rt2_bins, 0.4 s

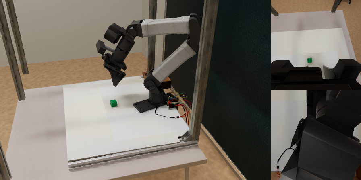R 105 148 105, 17 51 -84, 95 -31 0, 56. Camera -852 577 655, 76 -42 -50, -49 -87 -1

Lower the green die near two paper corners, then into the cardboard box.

0 118 134 119 124 131 142 63
